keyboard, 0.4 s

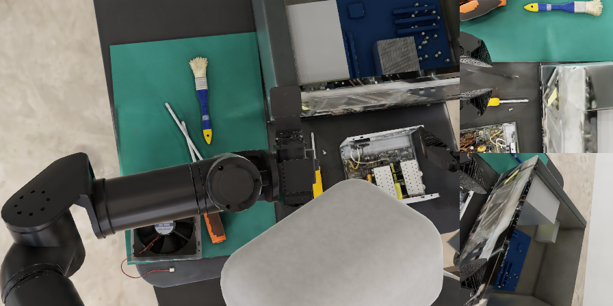R 342 905 229, -45 60 66, 83 2 55, 92. L 109 1050 169, 8 97 24, 99 -10 6, 32. Camera 1157, 0 99 17, 100 0 0

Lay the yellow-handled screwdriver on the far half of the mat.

L> d31 f15 s19 l1
